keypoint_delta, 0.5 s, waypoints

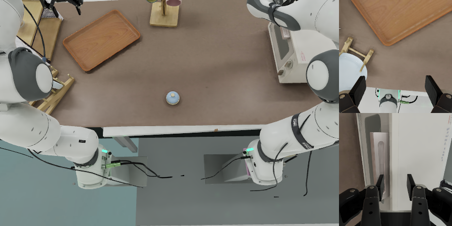R 510 757 724, 61 80 -1, 80 -61 2, 38. L -420 678 676, 1 98 -19, 99 1 13, 87. Camera 994, -2 94 35, 100 2 0

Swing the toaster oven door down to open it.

R500499499506497504498501503
